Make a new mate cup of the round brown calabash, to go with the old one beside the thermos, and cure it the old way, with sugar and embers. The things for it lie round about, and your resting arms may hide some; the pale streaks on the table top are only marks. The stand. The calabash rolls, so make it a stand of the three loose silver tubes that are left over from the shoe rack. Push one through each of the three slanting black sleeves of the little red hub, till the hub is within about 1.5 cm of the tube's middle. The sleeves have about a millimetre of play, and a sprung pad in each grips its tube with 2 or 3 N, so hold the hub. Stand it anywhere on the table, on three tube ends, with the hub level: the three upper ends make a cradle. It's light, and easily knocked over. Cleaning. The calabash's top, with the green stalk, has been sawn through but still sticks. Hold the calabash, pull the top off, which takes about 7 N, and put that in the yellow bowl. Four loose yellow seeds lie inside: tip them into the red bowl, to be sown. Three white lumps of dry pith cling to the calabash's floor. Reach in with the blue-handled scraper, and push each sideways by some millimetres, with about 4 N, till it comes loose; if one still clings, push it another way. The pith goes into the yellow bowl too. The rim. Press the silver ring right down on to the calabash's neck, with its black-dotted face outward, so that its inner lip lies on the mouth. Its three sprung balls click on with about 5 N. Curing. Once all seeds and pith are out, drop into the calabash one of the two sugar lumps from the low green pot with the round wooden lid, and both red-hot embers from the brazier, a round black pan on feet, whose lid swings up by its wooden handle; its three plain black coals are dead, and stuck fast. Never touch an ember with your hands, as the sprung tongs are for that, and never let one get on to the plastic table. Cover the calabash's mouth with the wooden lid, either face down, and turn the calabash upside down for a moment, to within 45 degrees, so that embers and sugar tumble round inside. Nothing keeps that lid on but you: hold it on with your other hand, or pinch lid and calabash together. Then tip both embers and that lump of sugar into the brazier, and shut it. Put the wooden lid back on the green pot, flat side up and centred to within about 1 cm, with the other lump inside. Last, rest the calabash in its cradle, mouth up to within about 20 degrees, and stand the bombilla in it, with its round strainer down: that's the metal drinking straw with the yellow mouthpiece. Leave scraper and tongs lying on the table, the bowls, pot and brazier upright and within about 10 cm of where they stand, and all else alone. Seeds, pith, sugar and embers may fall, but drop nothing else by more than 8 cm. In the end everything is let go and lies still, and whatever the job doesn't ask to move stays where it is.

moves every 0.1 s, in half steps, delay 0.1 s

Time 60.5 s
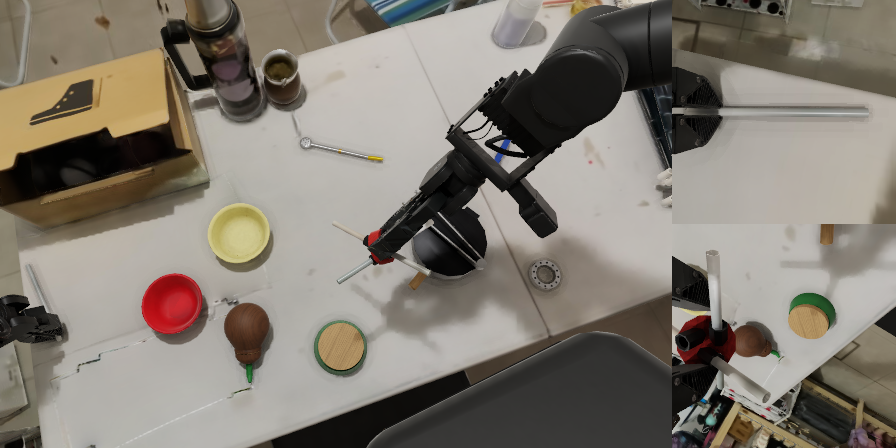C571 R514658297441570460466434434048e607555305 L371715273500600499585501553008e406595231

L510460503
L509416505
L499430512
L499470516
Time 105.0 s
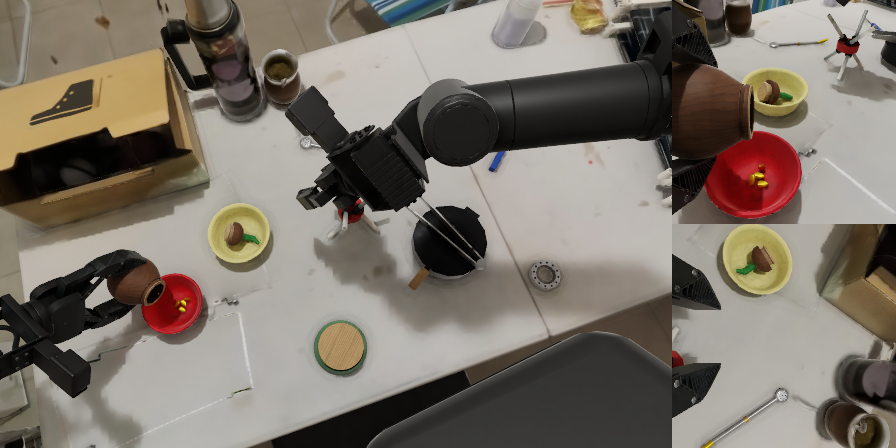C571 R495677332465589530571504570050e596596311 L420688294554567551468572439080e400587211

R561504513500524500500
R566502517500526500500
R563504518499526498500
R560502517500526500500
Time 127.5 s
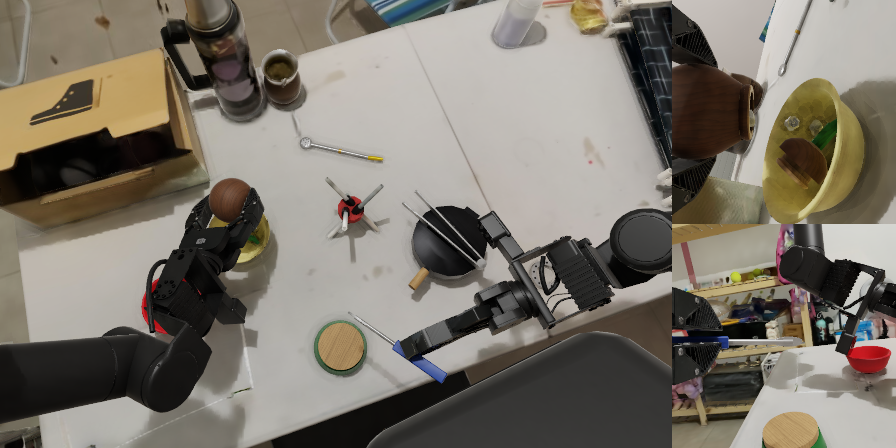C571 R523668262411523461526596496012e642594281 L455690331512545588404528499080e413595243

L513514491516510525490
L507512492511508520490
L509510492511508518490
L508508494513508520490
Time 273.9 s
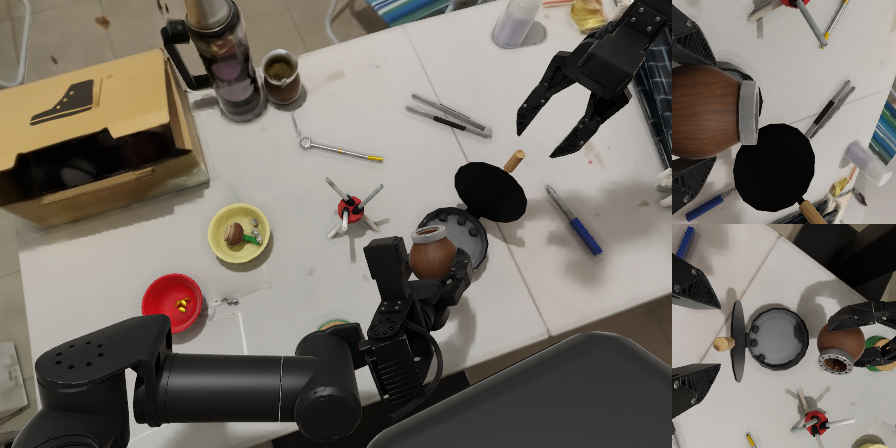C571 R573650337478594473424501565051e632558289 L543682301538564567586449500080e437630245

L544524505474486490490
L557520504472486488490
L546516505476486491490
L536512506481488494490
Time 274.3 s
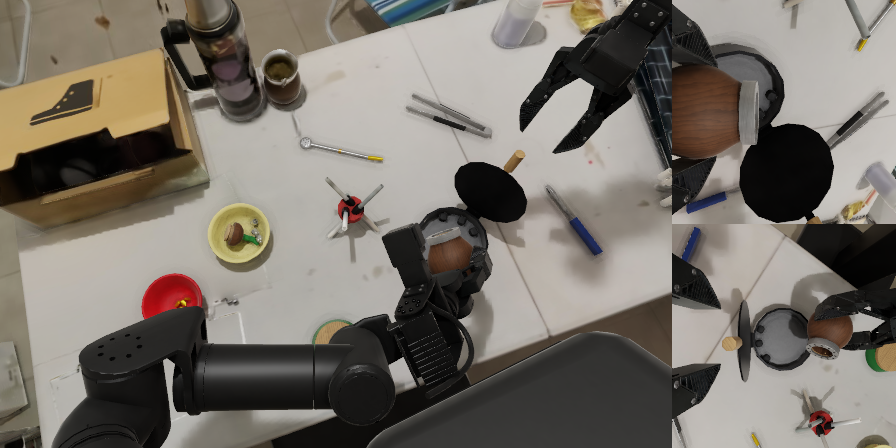C571 R572650337479594473424501565051e632558289 L550686301537573558582446516080e444634247

L521506506490494497490
L517504505493494496490
L516508503491494495490e522518490
L518506501491494495490e522518490
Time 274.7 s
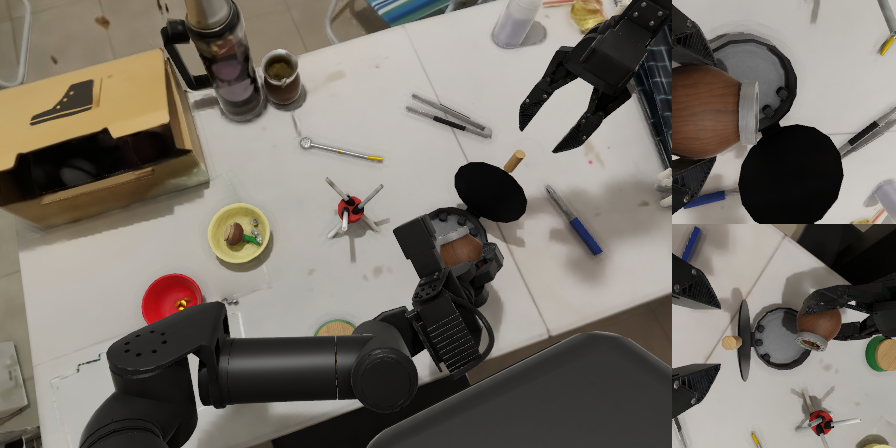C571 R572650337479594474424501565051e632558289 L555688302536577553580445525080e451636248

L516506503490494497490
L516504503492496498490
L513504504492496498490
L512506501492496498490
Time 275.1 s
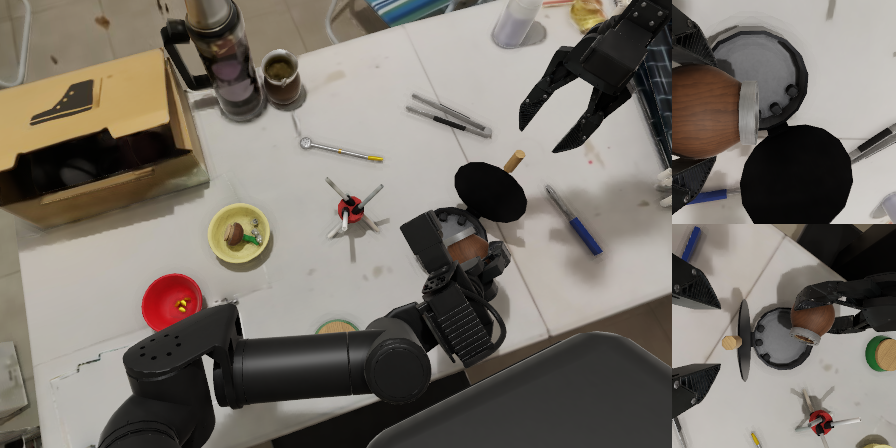C571 R572650337479594474424501565051e632558289 L559690302535580548578446532080e455639247

L512502503495496496490
L506500502e509510490
Le505508491
hold
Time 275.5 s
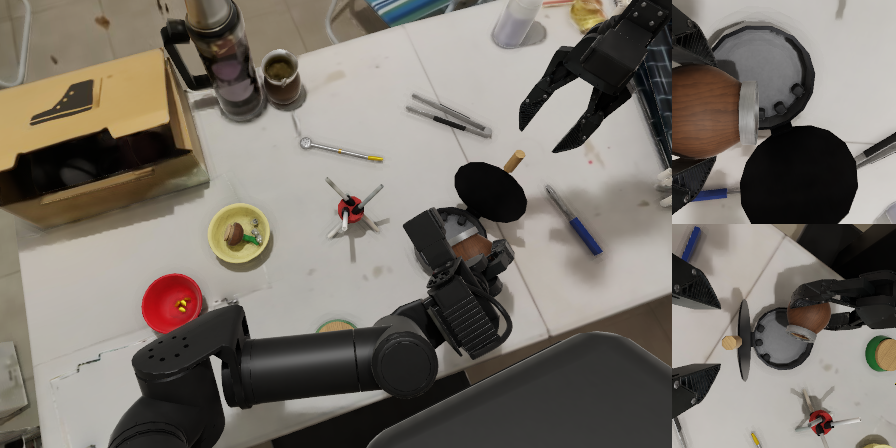C571 R572650337479594474424501565051e632558289 L560691302536581547576446535080e457640246

hold
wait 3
L503502503493492490490
L508502502485484479490
L509504505483480474490
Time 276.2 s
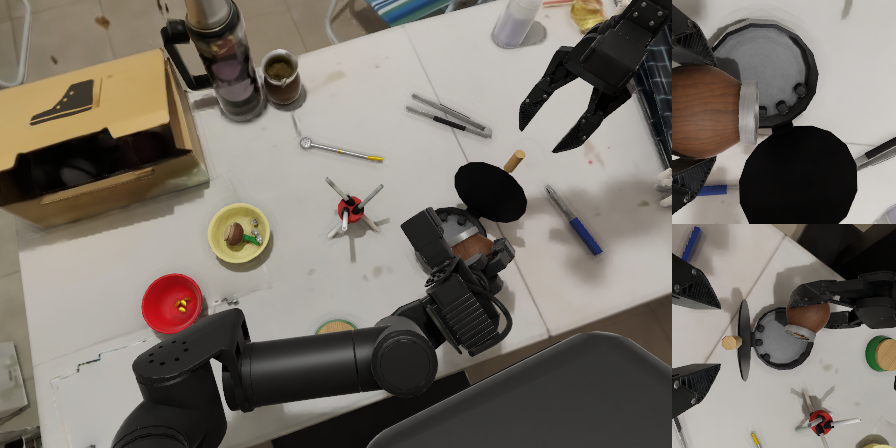C571 R572650337479594474424501565051e632558289 L561691302538580546572443539080e457641245

L509502505483480472490
L507502504483480472490
L507502504483478472490
L509502505483480472490
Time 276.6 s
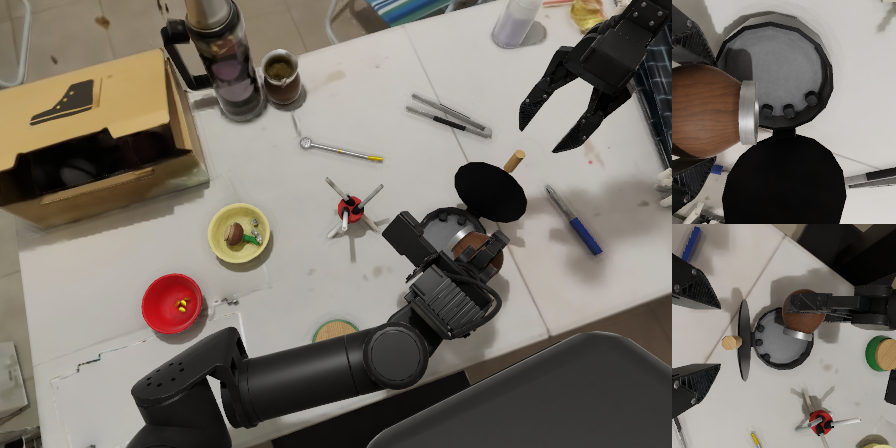C571 R572650337479594474424501565051e632558289 L563691303549577542551436557080e457645238

L507502506481480472490
L504502509481480474490
L504502509483480474490
L502502509483480474490
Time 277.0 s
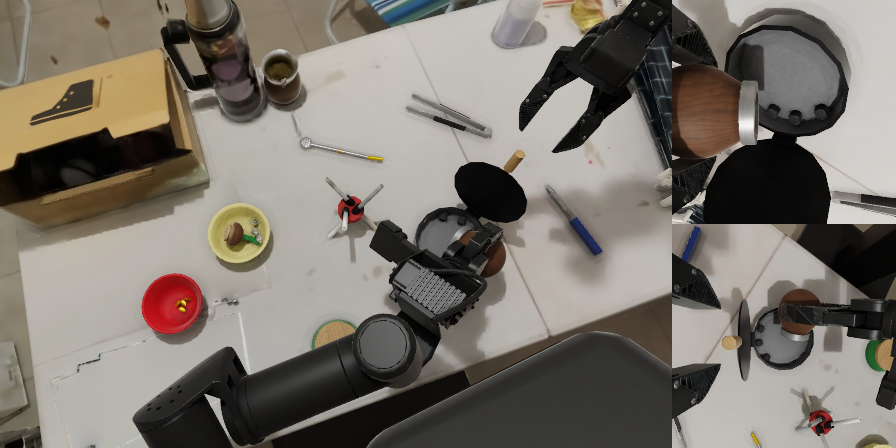C571 R572650337479594474424501565051e632558289 L565691305558571540530436571080e458649231

L500502508483480472490
L499500512483480472490
L497502510481480472490
L497500512483480472490e497506480
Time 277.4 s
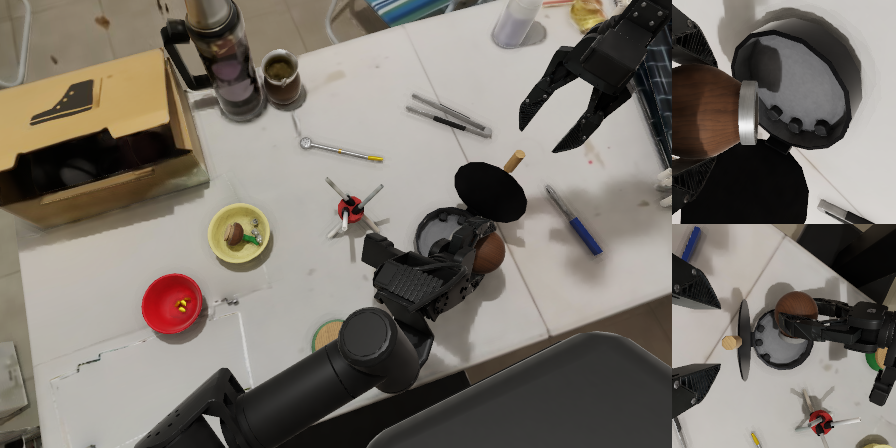C571 R572650337479594474424501565051e632558289 L565691306565565540509441580080e459651226

L495500511483482472490e492504483
L492498514483482474490
L490498514483482472490
L492500512484482470490
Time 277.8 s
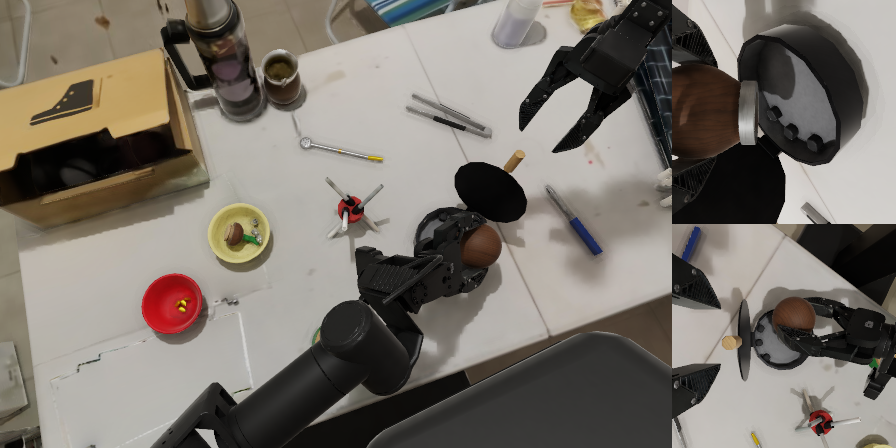C571 R572650337479594474424501565051e632558289 L564691309573554541485454587080e459653221

L490502514483482472490e497504482
L490504514483482472490e496502484
L487500515485482473490
L488504513484482475490
